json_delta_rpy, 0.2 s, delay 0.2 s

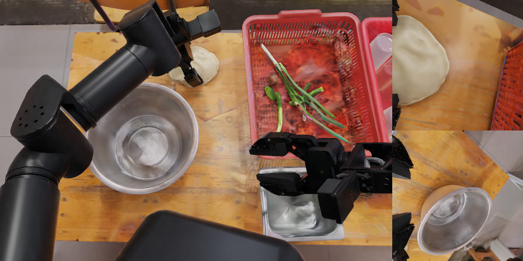R 271 -101 203, 13 76 -63, 80 29 52, 47. L 596 31 6, 15 -32 -94, -96 -29 -5, 82. Camera 142 6 852, 29 2 -96, 1 -100 -2

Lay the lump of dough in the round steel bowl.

{"right": {"grip": 0.58}}
